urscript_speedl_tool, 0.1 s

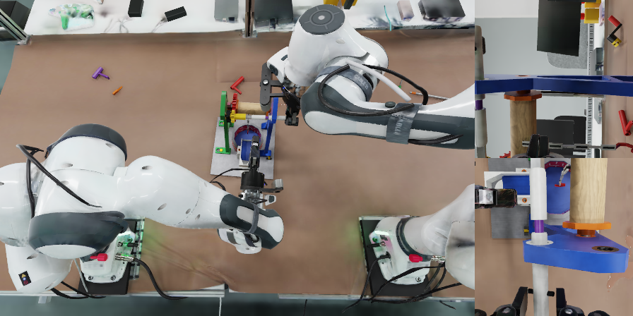R 143 638 355, 3 100 4, 9 -4 100, 27. L 41 728 316, 9 -11 99, 2 99 11, 0. Camera 930, -3 94 33, 100 3 0

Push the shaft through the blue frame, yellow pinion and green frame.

speedl(in_tool([0.000, 0.000, 0.000, 0.00, 0.00, 0.00]), a=5) # right
rq_move(174) # right
speedl(in_tool([0.000, 0.000, 0.000, 0.00, 0.00, 0.00]), a=5) # left
rq_move(255) # left
